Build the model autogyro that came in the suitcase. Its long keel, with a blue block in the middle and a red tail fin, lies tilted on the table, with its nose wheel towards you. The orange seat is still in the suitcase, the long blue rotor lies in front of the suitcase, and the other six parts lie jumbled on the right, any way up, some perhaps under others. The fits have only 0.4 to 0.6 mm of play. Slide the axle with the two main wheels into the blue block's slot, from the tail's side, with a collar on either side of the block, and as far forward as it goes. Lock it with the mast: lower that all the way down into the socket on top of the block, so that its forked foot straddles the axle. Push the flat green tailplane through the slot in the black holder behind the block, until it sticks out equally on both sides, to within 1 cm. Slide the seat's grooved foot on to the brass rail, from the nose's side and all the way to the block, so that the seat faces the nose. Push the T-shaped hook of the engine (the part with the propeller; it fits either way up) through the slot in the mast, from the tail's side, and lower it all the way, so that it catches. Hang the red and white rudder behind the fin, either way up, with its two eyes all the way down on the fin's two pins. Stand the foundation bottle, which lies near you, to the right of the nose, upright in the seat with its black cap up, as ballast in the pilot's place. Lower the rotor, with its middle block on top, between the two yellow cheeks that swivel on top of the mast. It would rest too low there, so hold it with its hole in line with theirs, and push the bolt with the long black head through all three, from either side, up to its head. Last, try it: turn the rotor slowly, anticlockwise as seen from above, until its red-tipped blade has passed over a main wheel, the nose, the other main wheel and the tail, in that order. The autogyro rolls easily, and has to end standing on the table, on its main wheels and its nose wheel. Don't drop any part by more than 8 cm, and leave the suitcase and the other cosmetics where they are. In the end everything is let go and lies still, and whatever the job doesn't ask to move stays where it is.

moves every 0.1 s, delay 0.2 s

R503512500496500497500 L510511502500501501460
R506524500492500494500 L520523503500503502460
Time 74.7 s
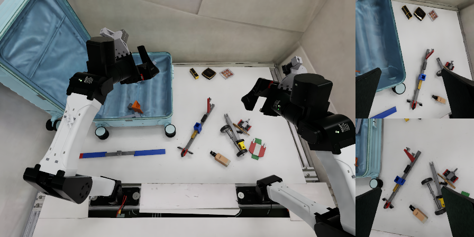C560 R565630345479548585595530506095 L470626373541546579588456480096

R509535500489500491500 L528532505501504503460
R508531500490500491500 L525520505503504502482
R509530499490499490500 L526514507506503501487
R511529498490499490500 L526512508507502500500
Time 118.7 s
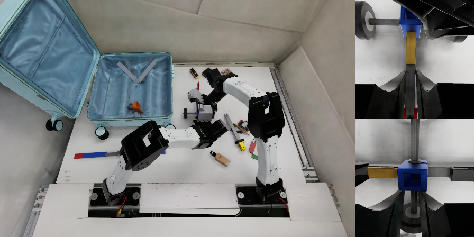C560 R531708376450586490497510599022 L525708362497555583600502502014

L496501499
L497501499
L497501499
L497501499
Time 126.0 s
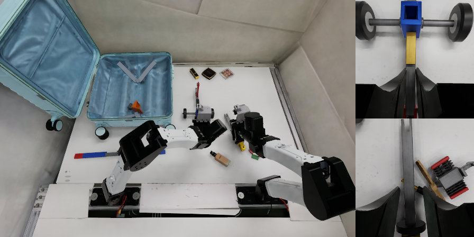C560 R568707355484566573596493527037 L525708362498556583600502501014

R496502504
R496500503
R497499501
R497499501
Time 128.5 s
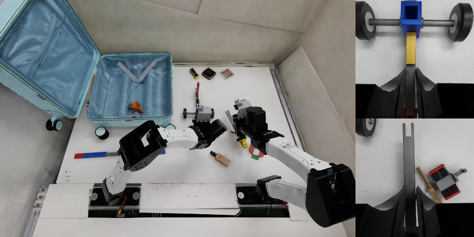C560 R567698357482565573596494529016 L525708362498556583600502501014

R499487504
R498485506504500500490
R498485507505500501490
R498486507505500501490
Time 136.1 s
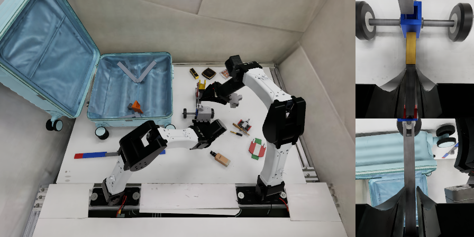C560 R525674378436577499499497400016 L524708362498556583600502501014

R501499502
R501499502
R501499502
R501499502
R501499502
R501498502
R501499502
R503501503
R505503504502501500490
R506504504
R505507504
R504509502
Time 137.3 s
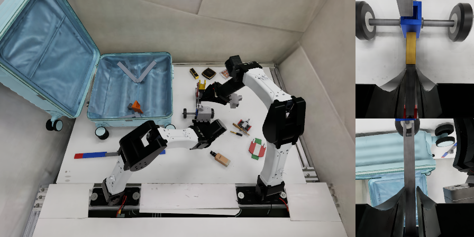C560 R525674378436577499499497400016 L524708362498556583600502501014

R504507502
R504506502
R504503502
R504503502
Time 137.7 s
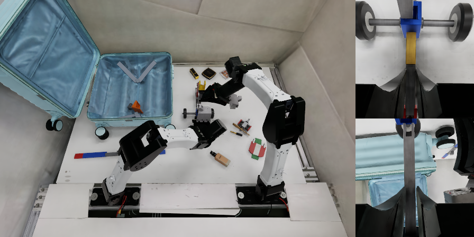C560 R525676378436577499499498400016 L524708362498556583600502501014

R504503501
R504503501
R503503501
R502501501
hold
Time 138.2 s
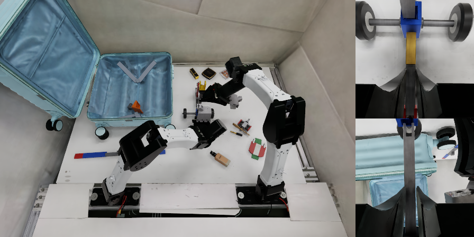C560 R526676378436577499498498400016 L524708362498556583600502501014

hold
hold
R501501499502501501490
R501502499503500501490
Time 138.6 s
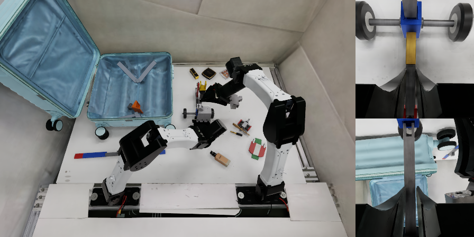C560 R526677378436577500499498400016 L524708362498556583600502501014

R502502499
R502498499
R500496497
R498496496
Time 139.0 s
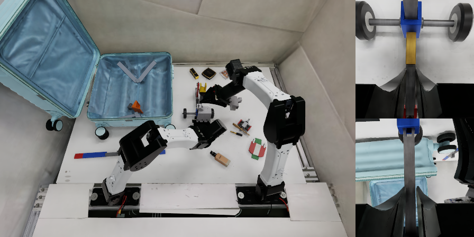C560 R527679378435576500499499400016 L524708362498556583600502501014

R497495497
R496495499
R500495500
R503496501
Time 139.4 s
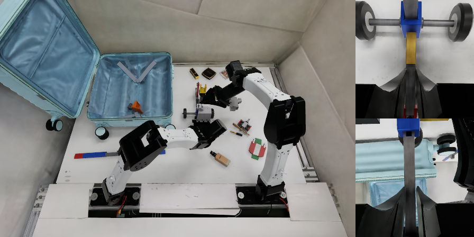C560 R527680378435576501499500400016 L524708362498556583600502501014

R503496501
R501496500
R500496500
R500496500
R500496500
R500496500
R500496500
R500496500
R500496500
R500496500
R500497500
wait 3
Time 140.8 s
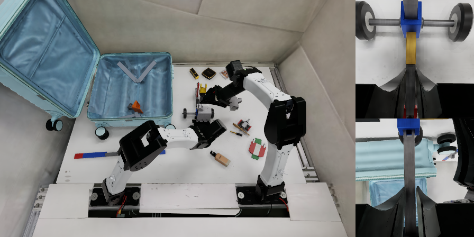C560 R527679378435576501499501400016 L524708362498556583600502501014

hold
R500504500
R500508500
R500513501
R500517501
R500519501
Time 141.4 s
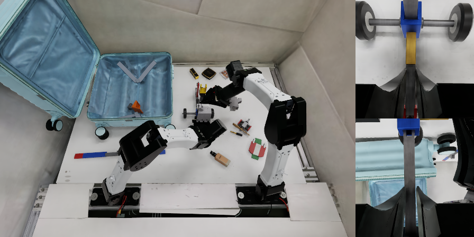C560 R527680378435576502499501400016 L524708362498556583600502501014

R500520501
R500517501
R500517501
R501519501
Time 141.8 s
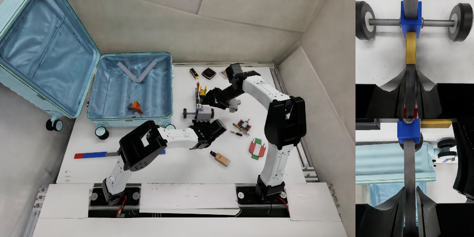C560 R527683378434575502499502400016 L524708362498556583600502501014

R501520502
R501523502498501498490
R501526502498501497490
R502526502498501497490
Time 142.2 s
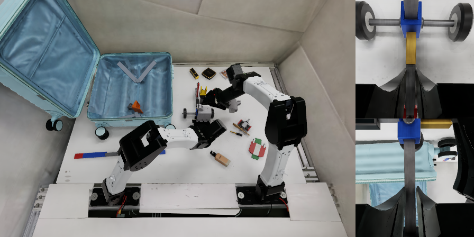C560 R527683378433574503499503400016 L524708362498556583600502501014

R502526502497501496490
R502526502497501495490
R502526502497501495490
R502526502497501495490
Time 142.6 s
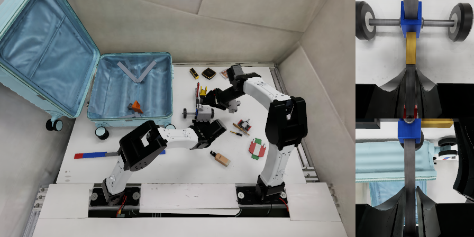C560 R527683378432573503499503400016 L524708362498556583600502501014

R502526502497501495490
R503526502497501495490
R502525502497501495490
R502525502497501495490
R502525502497501495490
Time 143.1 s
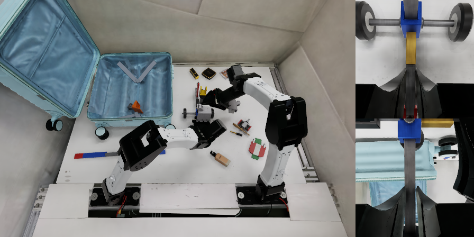C560 R527683378431573503499503400016 L524708362498556583600502501014

R502525502497501495490
R503525502497501495490
R503525501497501495490
R503525501497501495490
R503525502497501494490
R503525501497501494490
R503524501497501494490
R500500500500500500490
